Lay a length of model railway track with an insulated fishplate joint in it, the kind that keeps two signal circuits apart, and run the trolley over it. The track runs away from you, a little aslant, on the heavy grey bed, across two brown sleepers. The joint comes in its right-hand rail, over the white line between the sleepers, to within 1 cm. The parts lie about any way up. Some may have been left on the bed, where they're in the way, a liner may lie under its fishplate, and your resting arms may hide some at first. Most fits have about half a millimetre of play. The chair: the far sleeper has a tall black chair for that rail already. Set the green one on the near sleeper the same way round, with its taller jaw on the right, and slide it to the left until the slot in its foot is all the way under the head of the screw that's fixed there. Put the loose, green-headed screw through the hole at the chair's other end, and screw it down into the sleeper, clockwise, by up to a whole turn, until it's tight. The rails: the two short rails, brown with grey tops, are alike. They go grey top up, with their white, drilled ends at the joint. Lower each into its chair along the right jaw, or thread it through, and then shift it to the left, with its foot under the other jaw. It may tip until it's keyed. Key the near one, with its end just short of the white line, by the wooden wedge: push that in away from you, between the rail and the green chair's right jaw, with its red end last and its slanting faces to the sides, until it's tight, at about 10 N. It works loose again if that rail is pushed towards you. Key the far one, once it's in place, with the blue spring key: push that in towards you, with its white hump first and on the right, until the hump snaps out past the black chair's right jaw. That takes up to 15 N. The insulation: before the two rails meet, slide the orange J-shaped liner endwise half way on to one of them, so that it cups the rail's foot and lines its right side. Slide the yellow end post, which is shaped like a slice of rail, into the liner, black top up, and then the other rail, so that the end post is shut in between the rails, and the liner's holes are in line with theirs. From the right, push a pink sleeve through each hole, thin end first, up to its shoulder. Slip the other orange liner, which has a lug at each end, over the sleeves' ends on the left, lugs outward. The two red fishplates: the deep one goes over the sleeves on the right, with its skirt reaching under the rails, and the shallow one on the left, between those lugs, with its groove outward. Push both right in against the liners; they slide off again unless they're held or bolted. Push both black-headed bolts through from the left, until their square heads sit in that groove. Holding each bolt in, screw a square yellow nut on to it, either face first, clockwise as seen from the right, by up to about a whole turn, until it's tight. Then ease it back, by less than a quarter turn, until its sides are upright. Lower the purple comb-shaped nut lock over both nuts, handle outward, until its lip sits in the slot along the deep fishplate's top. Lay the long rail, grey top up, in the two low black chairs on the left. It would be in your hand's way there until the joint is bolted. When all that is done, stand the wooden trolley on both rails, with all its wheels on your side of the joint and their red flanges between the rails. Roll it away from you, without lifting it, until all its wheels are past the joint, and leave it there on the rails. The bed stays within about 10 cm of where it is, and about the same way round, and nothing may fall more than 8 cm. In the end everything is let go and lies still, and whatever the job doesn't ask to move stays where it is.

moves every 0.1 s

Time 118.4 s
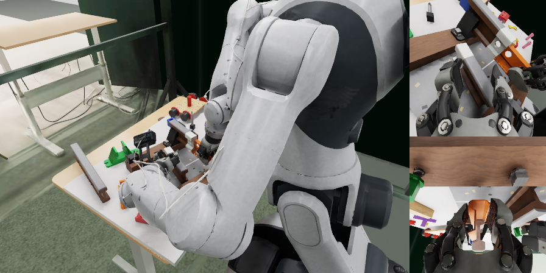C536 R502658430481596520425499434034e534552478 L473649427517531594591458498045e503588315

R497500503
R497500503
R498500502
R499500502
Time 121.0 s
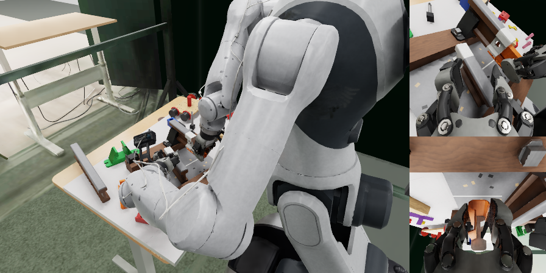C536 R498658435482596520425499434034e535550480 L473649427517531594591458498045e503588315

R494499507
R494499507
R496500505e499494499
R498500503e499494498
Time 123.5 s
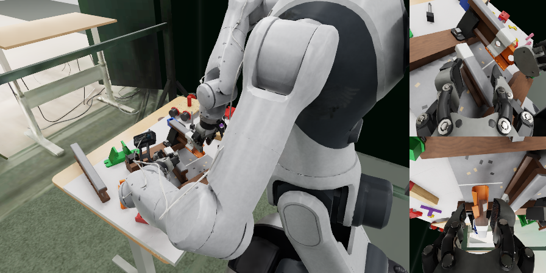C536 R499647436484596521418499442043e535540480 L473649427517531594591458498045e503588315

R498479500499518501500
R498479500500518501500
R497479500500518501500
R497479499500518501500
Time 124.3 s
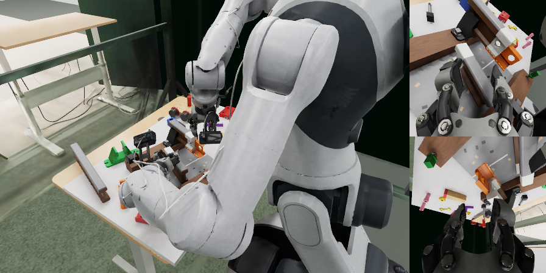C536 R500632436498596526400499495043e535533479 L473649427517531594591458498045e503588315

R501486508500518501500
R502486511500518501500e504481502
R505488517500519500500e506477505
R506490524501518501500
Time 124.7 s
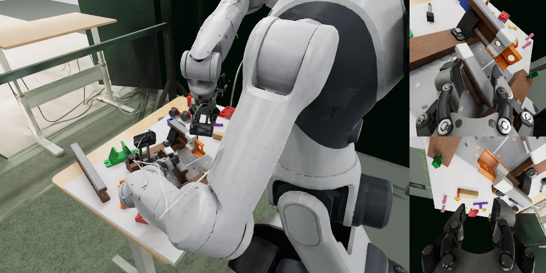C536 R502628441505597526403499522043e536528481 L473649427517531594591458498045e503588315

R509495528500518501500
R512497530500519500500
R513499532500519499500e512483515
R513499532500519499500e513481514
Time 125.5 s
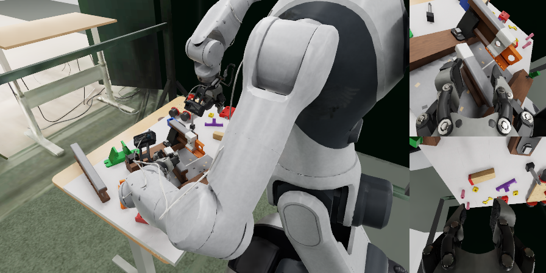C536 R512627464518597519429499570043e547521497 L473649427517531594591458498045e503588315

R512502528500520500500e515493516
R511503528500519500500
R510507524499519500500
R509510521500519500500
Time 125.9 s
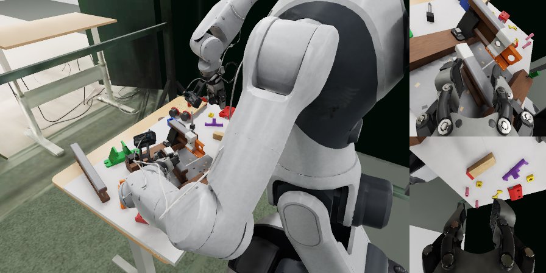C536 R516629474522597513451499587043e552521503 L473649427517531594591458498045e503588315

R508514517500519499500
R507517513499519499500
R506520510499520500500
R506521509499520500500
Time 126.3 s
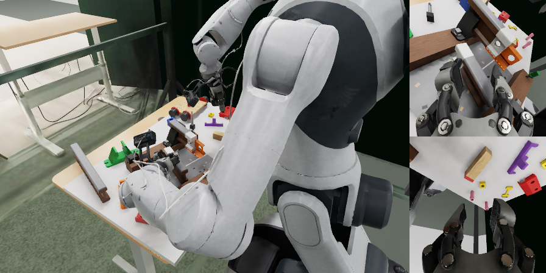C536 R518635479524597507478499597043e555526507 L473649427517531594591458498045e503588315

R505524506499519499500
R504527504499519499500
R503530501499519499500
R502531500499519499500
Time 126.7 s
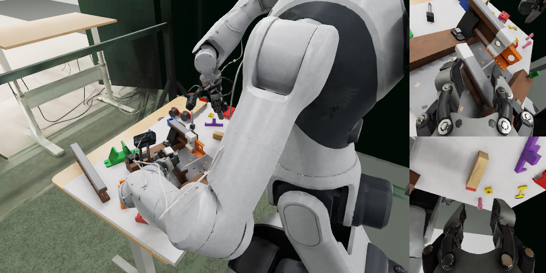C536 R519646481526597499506499600043e556535510 L473649427517531594591458498045e503588315

R502528499499517500500
R502523499499515500500
R502519498499512500500
R501511499499506500500
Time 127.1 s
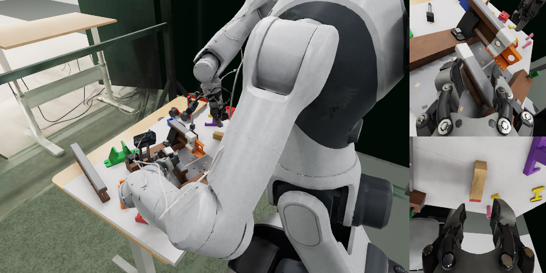C536 R519655480525597494524500597043e557542511 L473649427517531594591458498045e503588315

R501509499499505499500
R500509499500507500500
R501510499500506500500
R501509498499505500500
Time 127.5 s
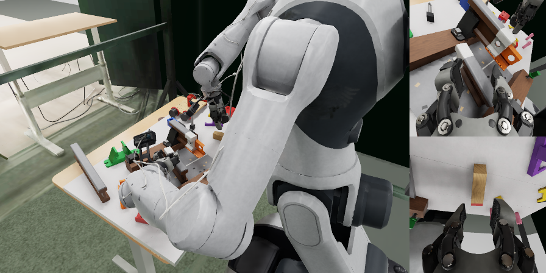C536 R519658480524597492532500595043e557546511 L473649427517531594591458498045e503588315

R500508499499505500500
R501508500499505500500
R500508500500505500500
R501506499500504500500
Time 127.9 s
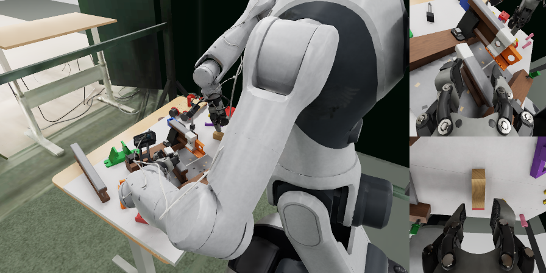C536 R519661480524597491538500593043e558548512 L473649427517531594591458498045e503588315

R500503499
hold
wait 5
R503507499
R505512498
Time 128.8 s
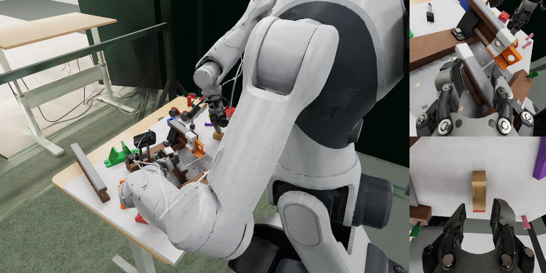C536 R519663480523597490539500592043e558550512 L473649427517531594591458498045e503588315

R506513498
R505511499
R504510499
R503509499
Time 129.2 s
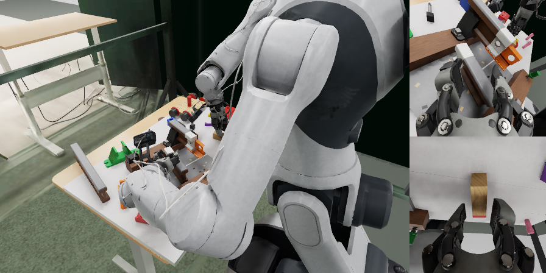C536 R521667479523597489540501592043e558553511 L473649427517531594591458498045e503588315

R502505500
R501505500
R501506500
R502508499
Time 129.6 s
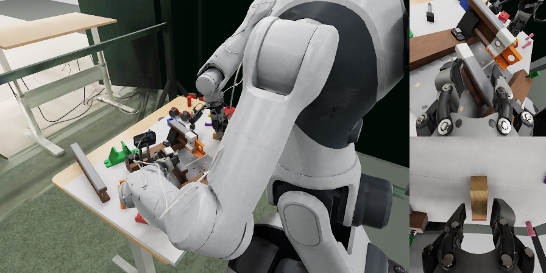C536 R521669479523597489540501592043e558554511 L473649427517531594591458498045e503588315

R502507499
R502504500
hold
R500500501500499500460
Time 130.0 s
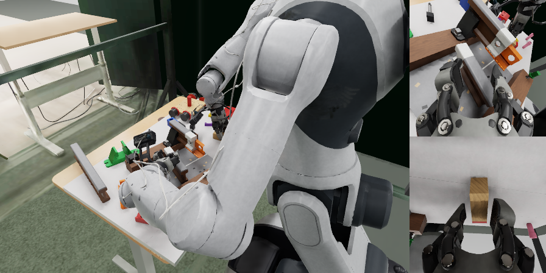C536 R521670479523597489539501592036e558555511 L473649427517531594591458498045e503588315

R500500501500499500460
R500500501500500500471
R500500501501500500473
R500500501501500500473
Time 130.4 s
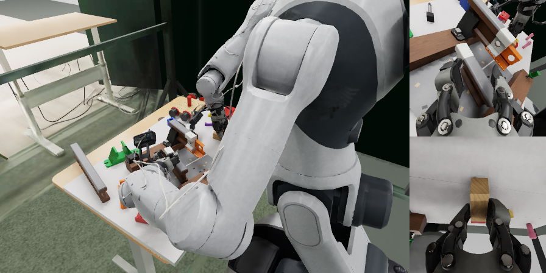C536 R521670479523597489539501592027e558554511 L473649427517531594591458498045e503588315

R500500500500500500473
R500500500
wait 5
R501488499
R501475498
R505469483
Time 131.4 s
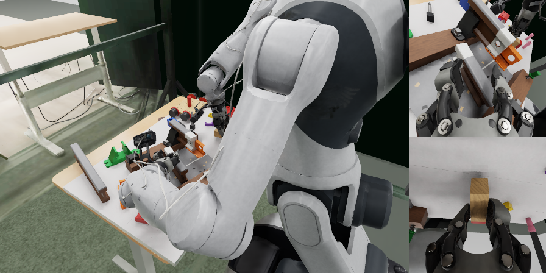C536 R523664477524597489540500592027e559552512 L473649427517531594591458498045e503588315

R510470468
R511487468
R506502481e492499494
R505509487e490500492
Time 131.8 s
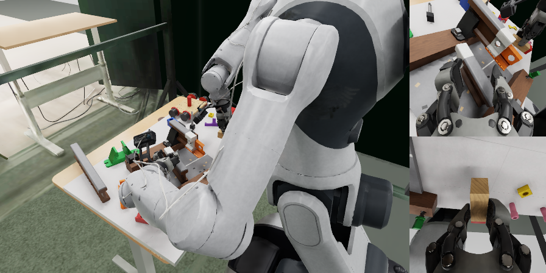C536 R526661467523597488540501592027e559549512 L473649427517531594591458498045e503588315

R504507491
R503506492
R504505493
R503504492e492498493
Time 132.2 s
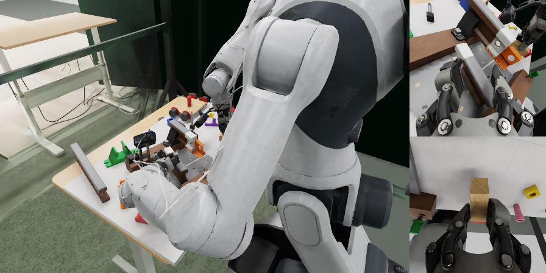C536 R528663464523597489540501592027e557550511 L473649427517531594591458498045e503588315

R502504493e490495492
R502504496
R501503496
R501502497
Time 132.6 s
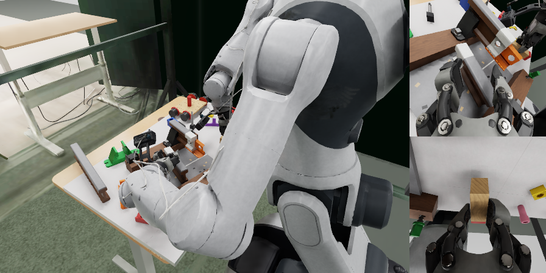C536 R528665462523597489540501592027e555550509 L473649427517531594591458498045e503588315

R501501498e496498496
Re496497497
hold
hold
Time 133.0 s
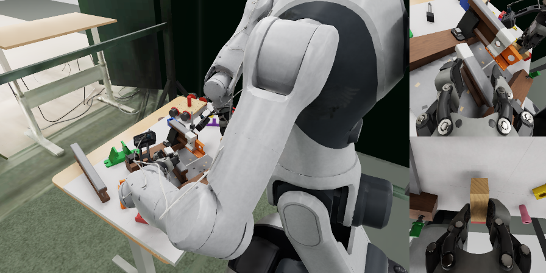C536 R528665462524597489540501592027e554549508 L473649427517531594591458498045e503588315

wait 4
R500504500500499500490
R500507500500498501490
R501509499
R502509499499499500490
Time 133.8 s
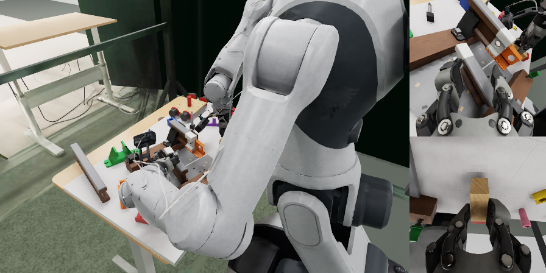C536 R528667462522597489538502593027e553550508 L473649427517531594591458498045e503588315

R502507499e494497494
R502506500e493496493
R500506502
R500504501
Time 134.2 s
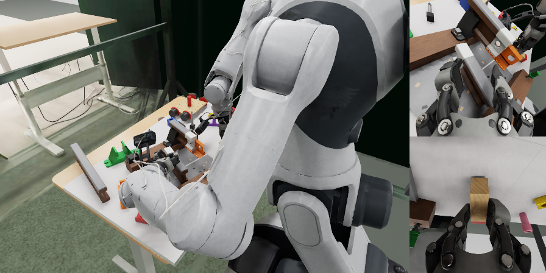C536 R528669462522597489537502593027e552550506 L473649427517531594591458498045e503588315

R501503499
R502502499
R502501499500499500514
R502501499500499500510
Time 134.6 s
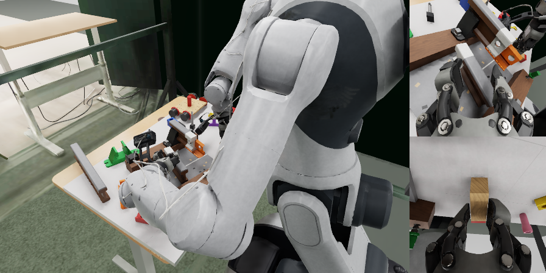C536 R528670462522597489537502593032e552550506 L473649427517531594591458498045e503588315

R501501499500500500508
hold
hold
hold
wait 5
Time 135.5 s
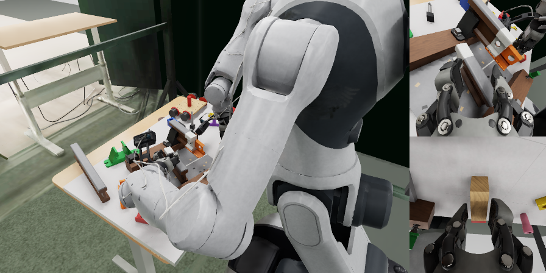C536 R528670462522597489537502593036e552550506 L473649427517531594591458498045e503588315

hold
R499494501
R497487502
R496477504
R497471507501501502500
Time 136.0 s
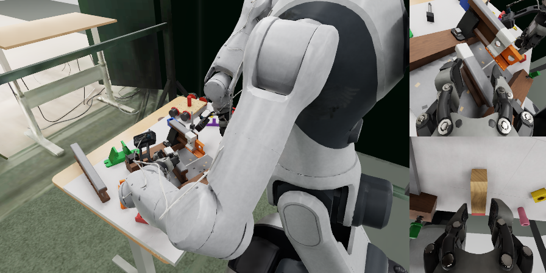C536 R528664462522597489537502593036e553546508 L473649427517531594591458498045e503588315

R510477513504503508500
R522486518506505513500e529480524
R523492510503504507500e518484514
R523493513505504507500
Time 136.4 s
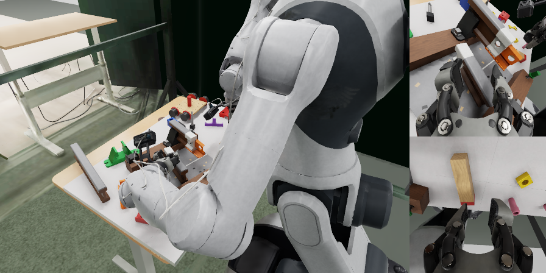C536 R534659468508600496542500591036e562539515 L473649427517531594591458498045e503588315

R525494518507505512500
R526496511503504507500e521492512
R524497510503505506500e516490508
R520497516506504509500
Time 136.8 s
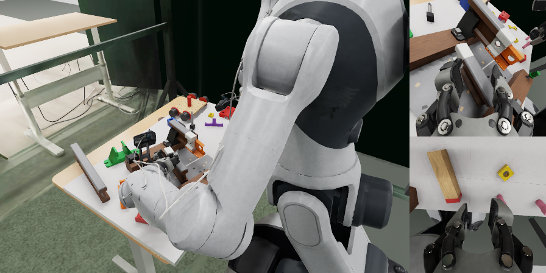C536 R543657473493600504548500588036e571538520 L473649427517531594591458498045e503588315

R525498512504504507500
R515499506502503504500e506494502
R513500505502502503500e498492499
R510499508504501505500
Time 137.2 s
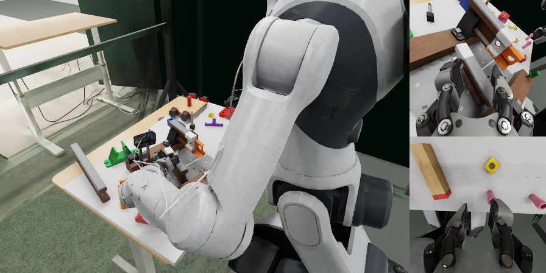C536 R548657477486599509551500586036e575537522 L473649427517531594591458498045e503588315

R513500506502502504500
R512501504501502503500e502497500
R510501504e496495498
R507499505502501502500
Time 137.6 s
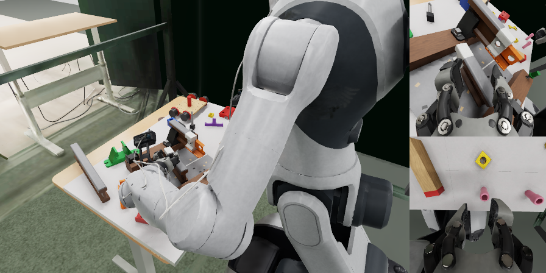C536 R552657478481598511553500585036e577537522 L473649427517531594591458498045e503588315

R505499505502501503500
R508500503501501502500
R508501502e498498499
R505501500e495498498
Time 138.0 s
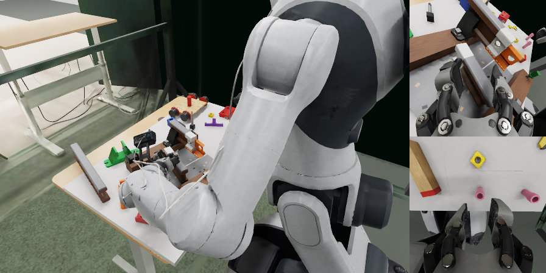C536 R555657479479597513554501584036e578537523 L473649427517531594591458498045e503588315

R502500501
hold
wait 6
R498507501
R496512502
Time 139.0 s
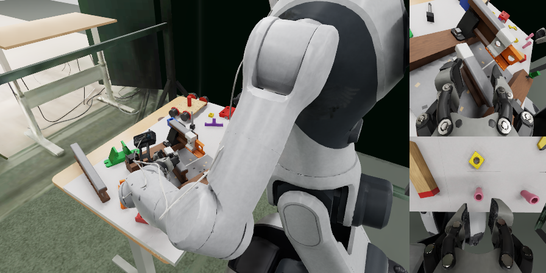C536 R554659480479597514554500584036e577537522 L473649427517531594591458498045e503588315

R497514502
R498512500
R500507499
R500506499
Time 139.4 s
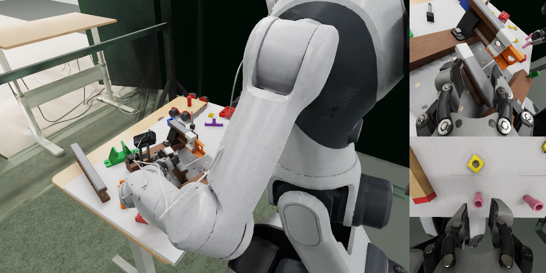C536 R553662481479597514554500584036e575540522 L473649427517531594591458498045e503588315

R499507500
R499508500
R498507499
R499507499
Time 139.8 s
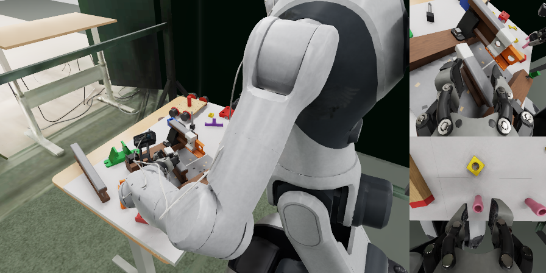C536 R553665481479597514554500584036e574542521 L473649427517531594591458498045e503588315

R499506499
R500503499
hold
R500501499500500501464
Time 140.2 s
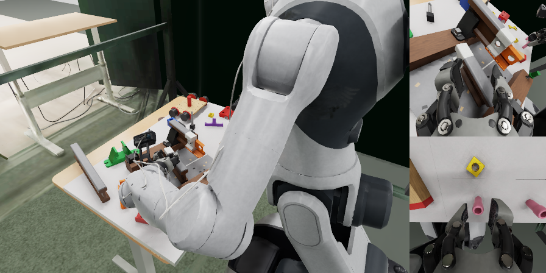C536 R552666482478597514554500584030e573543521 L473649427517531594591458498045e503588315

R500501499500500501464
R502501498500500500477
R502501498500500499483
R502501499499500499483
